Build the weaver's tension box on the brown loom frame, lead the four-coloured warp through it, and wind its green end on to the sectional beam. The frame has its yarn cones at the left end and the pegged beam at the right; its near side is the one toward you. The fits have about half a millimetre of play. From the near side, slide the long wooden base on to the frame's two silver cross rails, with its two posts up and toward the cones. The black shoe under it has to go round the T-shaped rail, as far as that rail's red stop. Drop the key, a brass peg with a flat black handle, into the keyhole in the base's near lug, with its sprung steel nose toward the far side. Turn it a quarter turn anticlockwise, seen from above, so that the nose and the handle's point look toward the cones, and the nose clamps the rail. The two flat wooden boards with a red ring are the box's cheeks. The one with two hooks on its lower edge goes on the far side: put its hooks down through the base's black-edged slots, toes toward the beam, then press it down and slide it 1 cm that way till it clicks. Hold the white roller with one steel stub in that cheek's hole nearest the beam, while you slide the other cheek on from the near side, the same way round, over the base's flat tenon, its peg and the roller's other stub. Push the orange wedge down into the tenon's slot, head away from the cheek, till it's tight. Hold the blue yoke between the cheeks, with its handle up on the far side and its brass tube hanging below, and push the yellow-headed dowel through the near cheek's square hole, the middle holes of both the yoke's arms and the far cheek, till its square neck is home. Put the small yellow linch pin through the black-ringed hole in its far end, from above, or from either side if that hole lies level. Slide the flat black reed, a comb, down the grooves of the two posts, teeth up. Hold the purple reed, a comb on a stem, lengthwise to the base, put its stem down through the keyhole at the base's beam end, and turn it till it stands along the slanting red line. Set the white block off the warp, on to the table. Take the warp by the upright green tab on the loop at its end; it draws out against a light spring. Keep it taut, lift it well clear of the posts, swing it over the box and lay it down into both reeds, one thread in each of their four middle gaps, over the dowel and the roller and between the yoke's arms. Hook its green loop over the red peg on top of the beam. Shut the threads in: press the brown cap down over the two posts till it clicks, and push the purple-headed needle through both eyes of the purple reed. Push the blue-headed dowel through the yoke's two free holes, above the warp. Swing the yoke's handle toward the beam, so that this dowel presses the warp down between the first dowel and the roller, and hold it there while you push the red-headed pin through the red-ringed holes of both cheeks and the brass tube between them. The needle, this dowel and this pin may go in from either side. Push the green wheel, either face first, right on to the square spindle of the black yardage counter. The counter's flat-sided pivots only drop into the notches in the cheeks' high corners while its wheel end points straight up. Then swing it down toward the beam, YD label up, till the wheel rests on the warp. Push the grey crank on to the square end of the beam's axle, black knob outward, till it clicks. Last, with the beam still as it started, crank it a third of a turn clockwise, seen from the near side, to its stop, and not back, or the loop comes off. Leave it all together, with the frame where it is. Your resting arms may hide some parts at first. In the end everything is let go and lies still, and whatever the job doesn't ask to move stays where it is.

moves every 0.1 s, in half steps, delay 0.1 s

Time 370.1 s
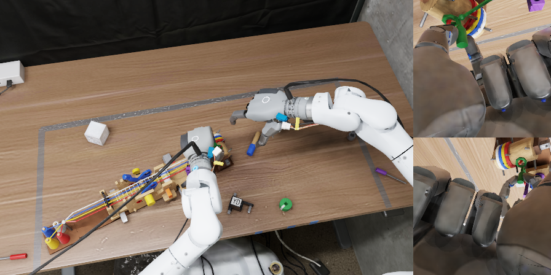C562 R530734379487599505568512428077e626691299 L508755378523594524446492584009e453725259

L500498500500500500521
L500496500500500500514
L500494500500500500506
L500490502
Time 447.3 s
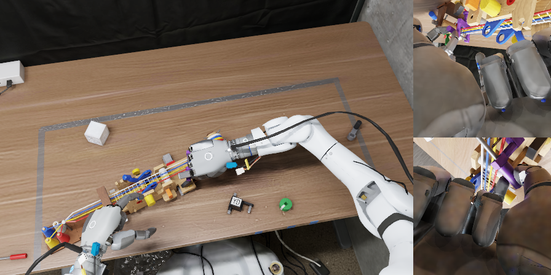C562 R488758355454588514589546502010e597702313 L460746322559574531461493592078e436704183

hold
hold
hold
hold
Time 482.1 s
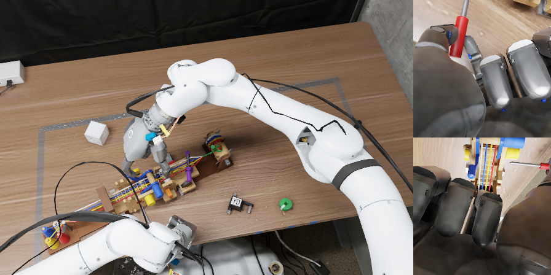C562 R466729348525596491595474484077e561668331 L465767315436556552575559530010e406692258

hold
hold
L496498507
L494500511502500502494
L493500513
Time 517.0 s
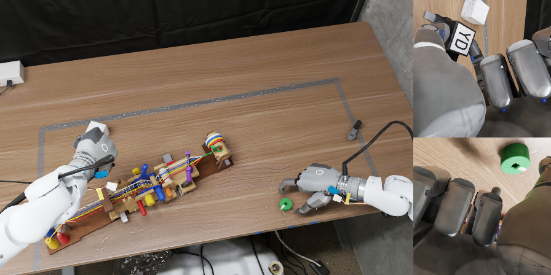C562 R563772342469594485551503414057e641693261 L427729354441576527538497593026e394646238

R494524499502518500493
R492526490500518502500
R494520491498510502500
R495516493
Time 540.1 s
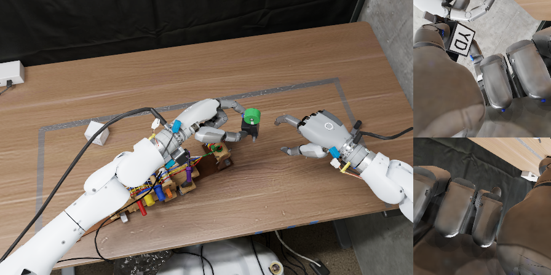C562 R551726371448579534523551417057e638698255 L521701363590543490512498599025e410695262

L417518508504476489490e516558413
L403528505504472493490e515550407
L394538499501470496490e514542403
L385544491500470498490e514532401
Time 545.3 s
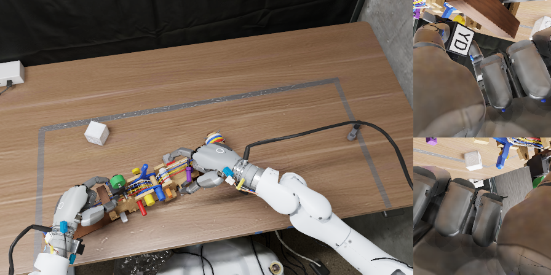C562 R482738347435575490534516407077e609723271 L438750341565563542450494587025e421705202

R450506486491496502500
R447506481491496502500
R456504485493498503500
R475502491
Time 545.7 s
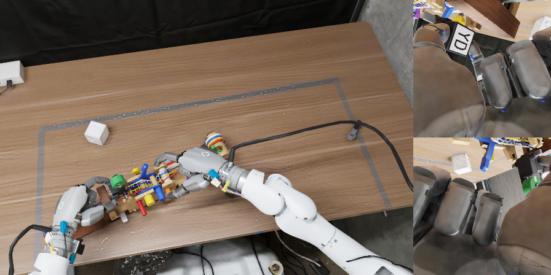C562 R473739345434574484535511407077e603725273 L438750341565563542450494587025e421705202

R481504494498498502500
R480504496496498499500
R479504494
R481500494498498502500
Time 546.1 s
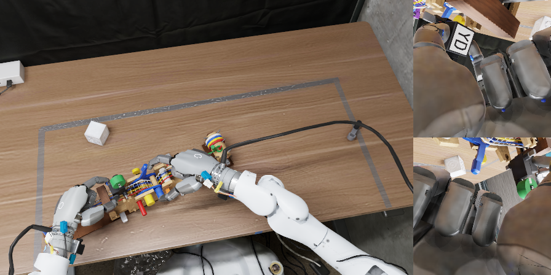C562 R469740343434573482536509407077e600726274 L438750341565563542450494587025e421705202

R485502495
R487502495
R485500495498498502500
R485500495
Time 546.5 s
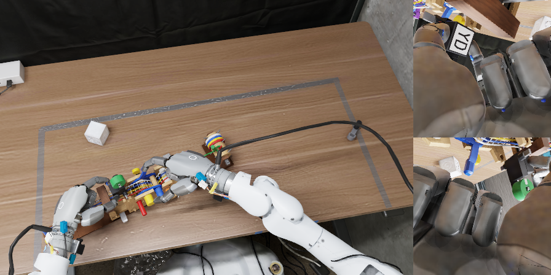C562 R466740342434572480537508407077e598727274 L438750341565563542450494587025e421705202

R492500498
hold
hold
hold
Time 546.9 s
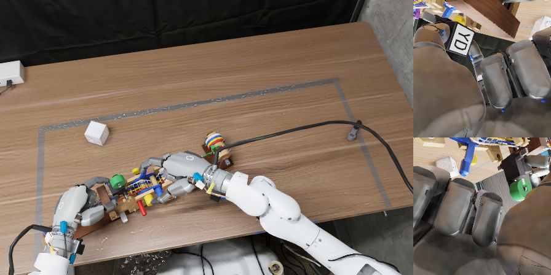C562 R465740342434572479537508408077e597727275 L438750341565563542450494587025e421705202

hold
L500506500
L500512500500502498490
L500512500
L500506502
hold
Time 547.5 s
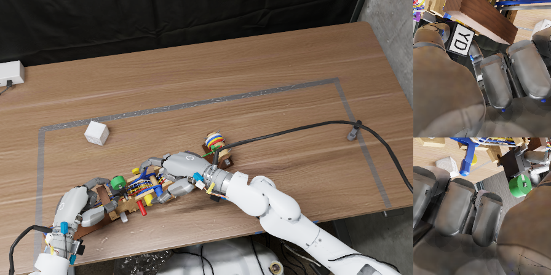C562 R465740342434572479537508408077e597727275 L438752341566563541451494587025e421706203

hold
hold
hold
L498502500
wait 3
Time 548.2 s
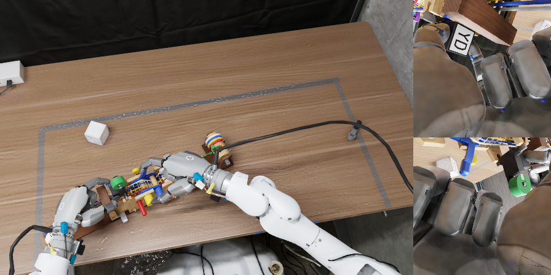C562 R465740342434572479537508408077e597727275 L438752341566563541451494587025e421706203

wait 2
L500504500
L500506500
L500508500
L500508500
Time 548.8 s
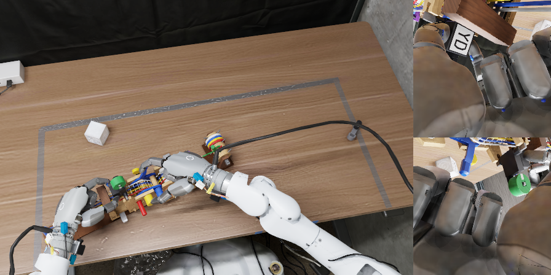C562 R465740342434572479537508408077e597727275 L438752341566562541451494587025e421706203

L500514498
L500520498
L500500500500500500490
L500500500
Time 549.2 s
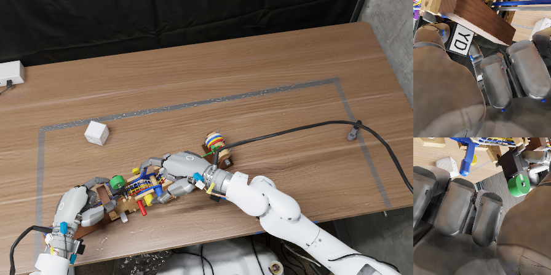C562 R465740342434572479537508408077e597727275 L437752342566562542451493587025e421707204

hold
hold
hold
L500500498
L500498498
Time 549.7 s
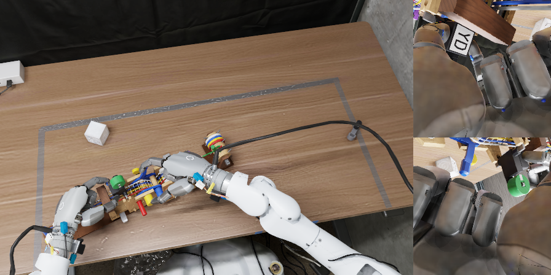C562 R465740342434572479537508408077e597727275 L437752341566562542451494587025e421707204

hold
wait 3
L500498500
L501498496
hold
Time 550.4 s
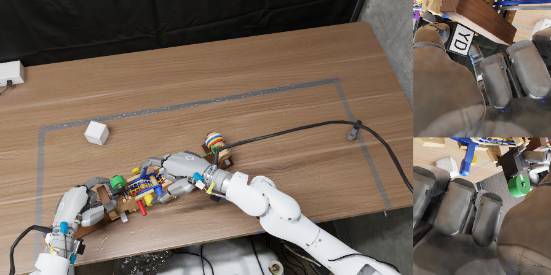C562 R465740342434572479537508408077e597727275 L438752341566562542451494587025e421707203

hold
hold
hold
L500500502
L502500502
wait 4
L500502500
L500504500
L500508500
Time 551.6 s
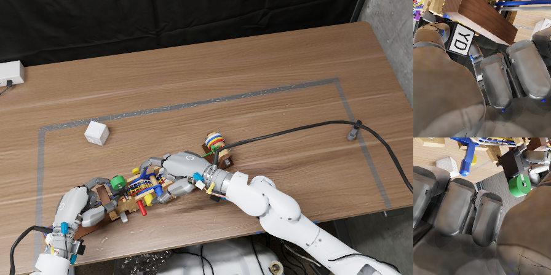C562 R465740342434572479537508408077e597727275 L438752341566562542451494587025e421707203

L500508500
L500510498
L500512498
L500500500
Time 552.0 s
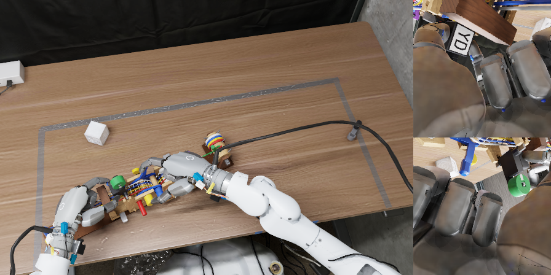C562 R465740342434572479537508408077e597727275 L438752341566561543451493587025e421707204

L500500500500500500490
hold
hold
hold
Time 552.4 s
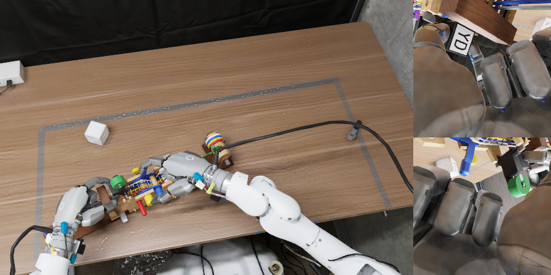C562 R465740342434572479537508408077e597727275 L438752341566562542451493587025e421707204

hold
L501504496
L501506494498500500490
L501508496
L501510496
L501512496
L501514496
L500500500500500500490
hold
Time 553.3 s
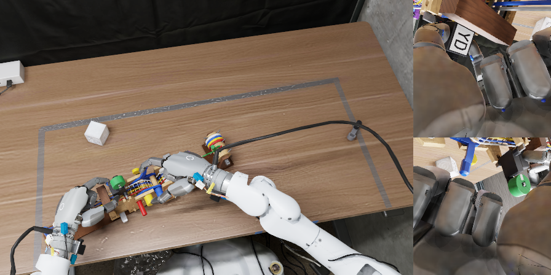C562 R465740342434572479537508408077e597727275 L438752341567561543451493587025e421707204

hold
hold
L500500498
L500498498
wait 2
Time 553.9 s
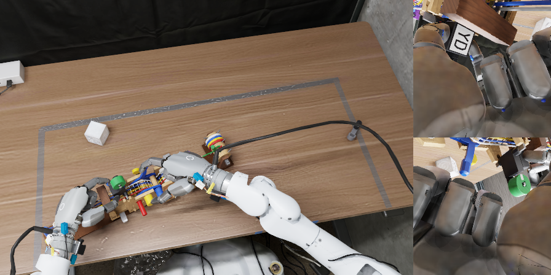C562 R465740342434572479537508408077e597727275 L438752341567561543451493587025e421707203

hold
hold
hold
L498496498498500502490
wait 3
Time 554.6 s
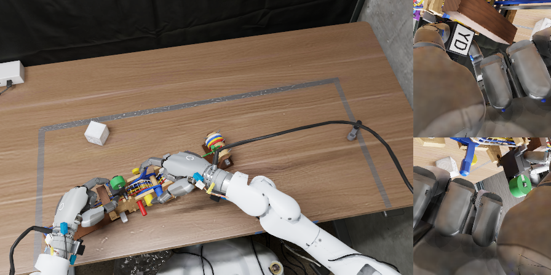C562 R465740342434572479537508408077e597727275 L438752341566562542451494587025e421706203

hold
L500500500
L502500500
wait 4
L500504500
L500506500
L500506500
L500504502
L500506502
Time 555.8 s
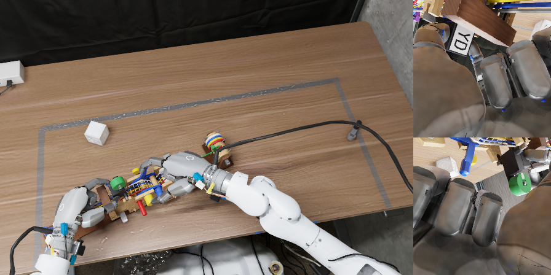C562 R465740342434572479537508408077e597727275 L438752341566562542451494587025e421707203

L502508500
L502508500
L500500500
hold
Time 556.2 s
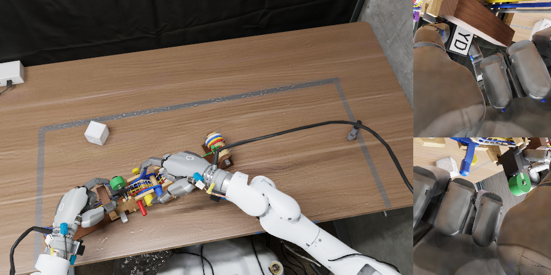C562 R465740342434572479537508408077e597727275 L437753341566562542451493587025e421707204

hold
hold
hold
L500496500
L500492500
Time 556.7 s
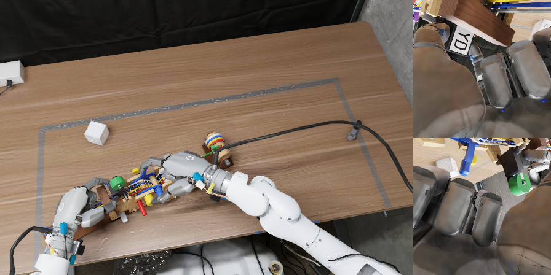C562 R465740342434572479537508408077e597727275 L437753341566562542451494587025e421707203

L500494500
L498496502
hold
hold
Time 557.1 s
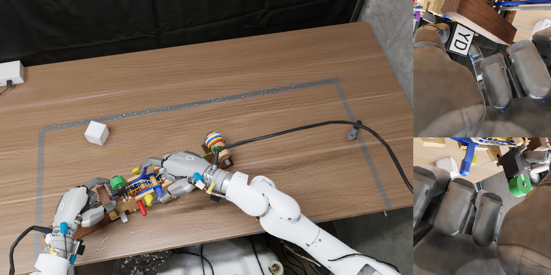C562 R465740342434572479537508408077e597727275 L438752341566562542451494587025e421706203

L500498500
L502498500
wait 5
L500500498
hold
hold
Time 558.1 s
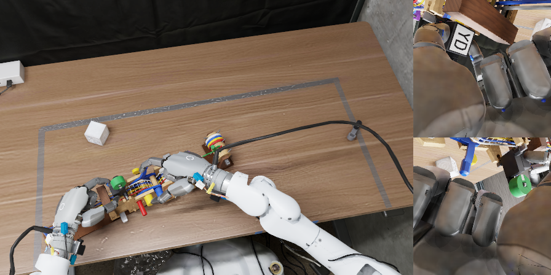C562 R465740342434572479537508408077e597727275 L438752341566562542451494587025e421706203

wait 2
L500502500
L500506500
L500508500
L502508500
L502508500
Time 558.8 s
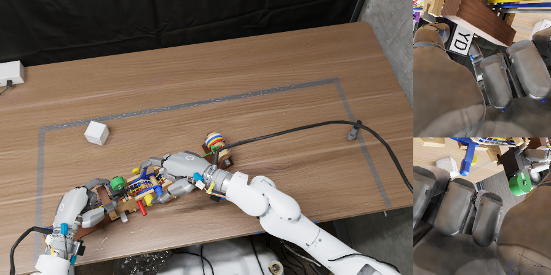C562 R465740342434572479537508408077e597727275 L437752341566562542451493587025e421707203

L502510500
L500500500
hold
hold
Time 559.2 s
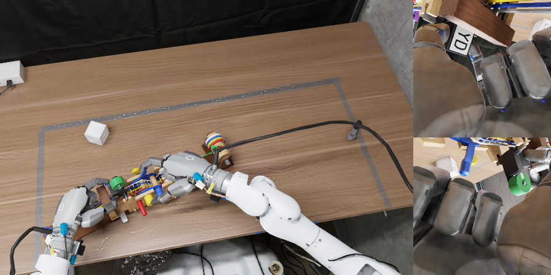C562 R465740342434572479537508408077e597727275 L437752341566562542451493587025e421707203

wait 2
L502504500
L504506499
L504508499
L504512499
L500500500
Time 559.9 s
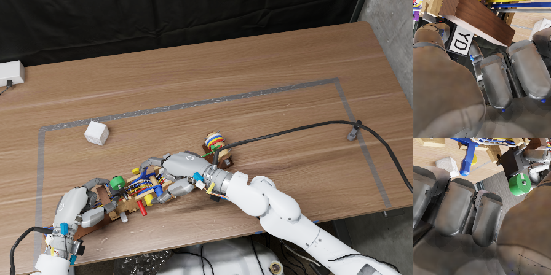C562 R465740342434572479537508408077e597727275 L437753341566562543451493587025e421707203

hold
hold
hold
hold
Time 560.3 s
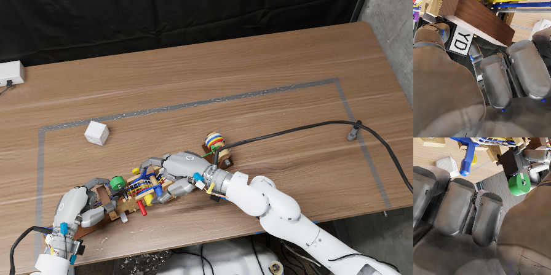C562 R465740342434572479537508408077e597727275 L437753341566562542451494587025e421707203

L500498500
L500494500
L500494500
L498496502
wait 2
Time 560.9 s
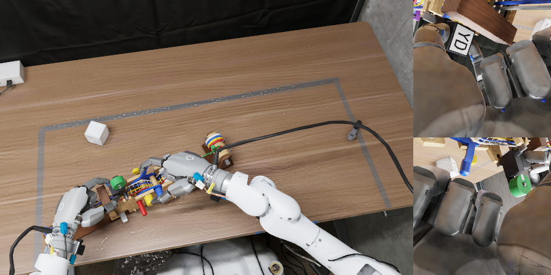C562 R465740342434572479537508408077e597727275 L438752341566562542451494587025e421706203

L500500500
L502500500
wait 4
L500500500502500498490
L502500498
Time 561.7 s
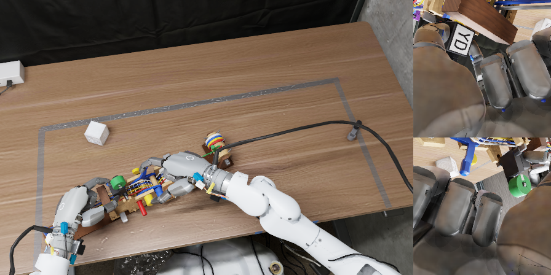C562 R465740342434572479537508408077e597727275 L438752341566562542451493587025e421706203

hold
hold
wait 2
L500502500
L500506500
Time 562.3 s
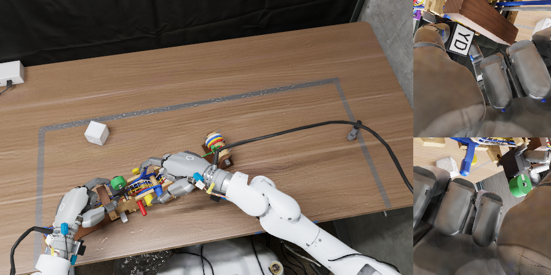C562 R465740342434572479537508408077e597727275 L438752341567561542451493587025e421707203

L500508500
L500508500
L500510500
L500500500
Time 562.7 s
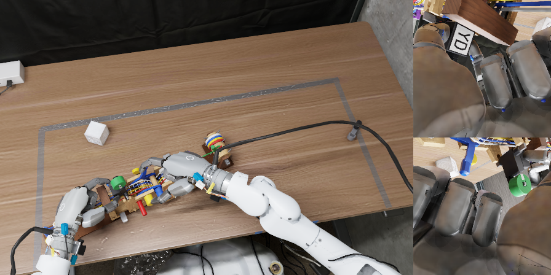C562 R465740342434572479537508408077e597727275 L438752341567561543451492587025e421707204

hold
hold
hold
hold
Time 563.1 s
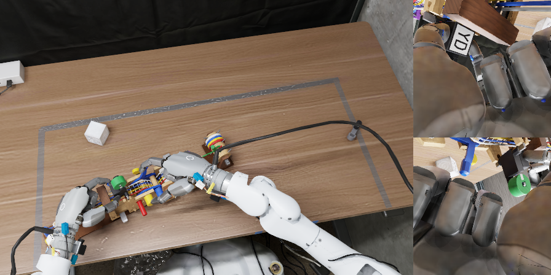C562 R465740342434572479537508408077e597727275 L438752341567561543451493587025e421707204

L498504500
L498506498
L498508498
L498510500
L498512500
L500500500
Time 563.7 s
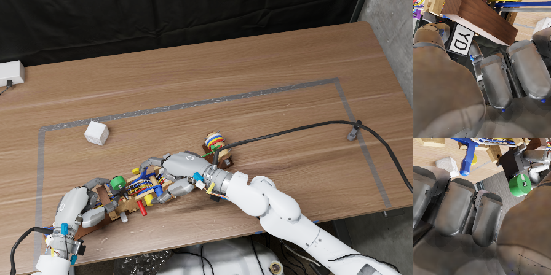C562 R465740342434572479537508408077e597727275 L438752341567561543451492587025e421707204

L500500500500500500490
hold
hold
hold
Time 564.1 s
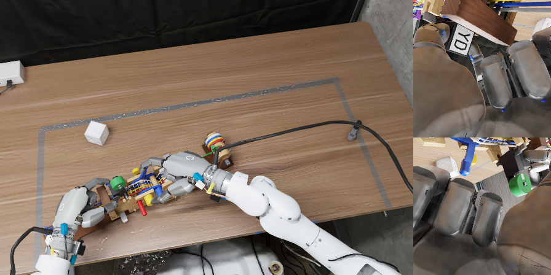C562 R465740342434572479537508408077e597727275 L438752341567561543451493587025e421707204

hold
L500498500
L500496500
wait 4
L500496500498500502490
L500498498495502503490
hold
hold
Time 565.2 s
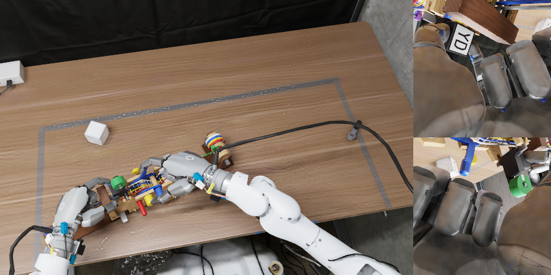C562 R465740342434572479537508408077e597727275 L438752341566562541452493588025e421706203

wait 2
L500502500
L500504500
L500506500
L500508500
L502508500
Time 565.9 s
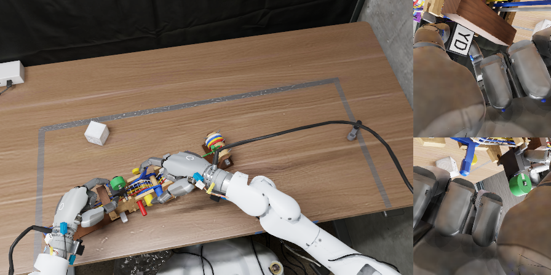C562 R465740342434572479537508408077e597727275 L438752341566563541452494587025e420706203

L502508500
L502508500
L502506500
L500500500
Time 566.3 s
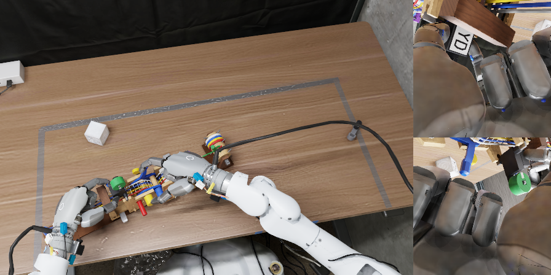C562 R465740342434572479537508408077e597727275 L437753341566562541452493588025e420706204

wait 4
L502504498
L504506499
L502508498
L502508498
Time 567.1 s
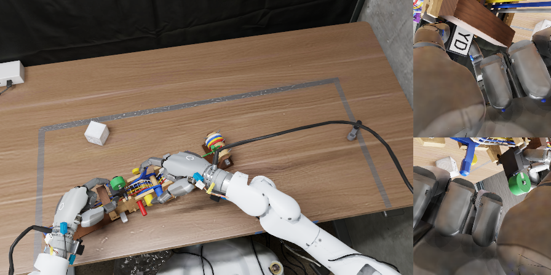C562 R465740342434572479537508408077e597727275 L437753341566562541452493587025e420706204

L502508498
L504508499
L500500500
hold
L500500498
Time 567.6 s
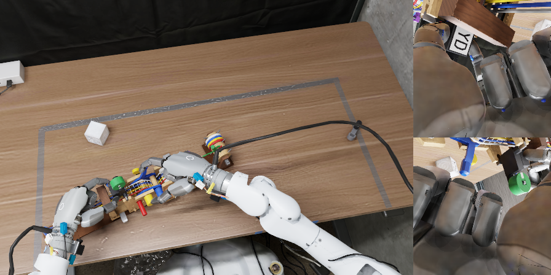C562 R465740342434572479537508408077e597727275 L437753341566562541452493587025e421707204

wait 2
L498502500
hold
L498502500
L498504500
L498504500
L498504500
hold
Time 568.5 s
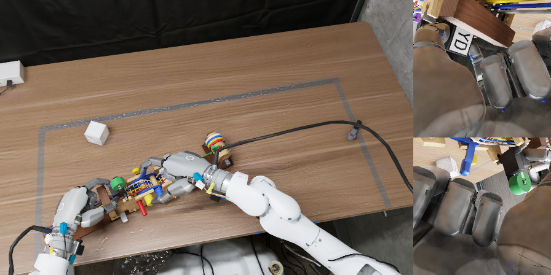C562 R465740342434572479537508408077e597727275 L437753341567562541452493588025e420707204

hold
hold
hold
hold
L500502500
L502502498
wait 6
L504500499
hold
L504500499
L504500499
L504500499
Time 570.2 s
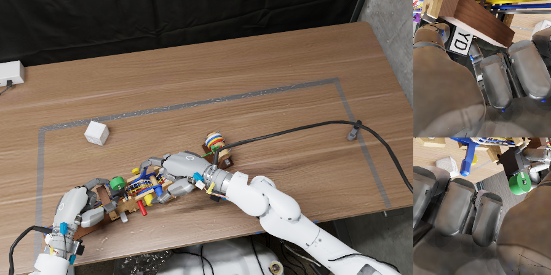C562 R465740342434572479537508408077e597727275 L437753341566562541452494587025e420706204

L504500499
L504500499
L504500499
L504500499
L504500499
L504500499
L502498498
L502494498
L500490500
L500488500
L500488500
L500488502
